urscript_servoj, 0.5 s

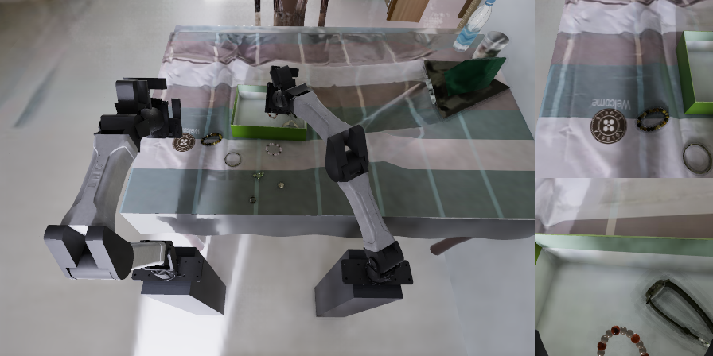R joints 28 150 139 -34 6 25, 566 2 66, 67 24 -70, 11 -97 -23, 38. L joints 0 72 71 -41 1 0, 337 302 234, 75 -2 -66, -2 -100 1, 74. Camera -181 8 886, 49 1 -87, 2 -100 0
servoj([0.4933, 2.6131, 2.4222, -0.5990, 0.1051, 0.4288]) # right
rq_move(124) # right
servoj([0.0020, 1.2573, 1.2428, -0.7145, 0.0154, 0.0057]) # left
rq_move(1) # left

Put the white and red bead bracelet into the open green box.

servoj([0.4864, 2.6186, 2.3101, -0.4850, 0.1151, 0.4437]) # right
rq_move(255) # right
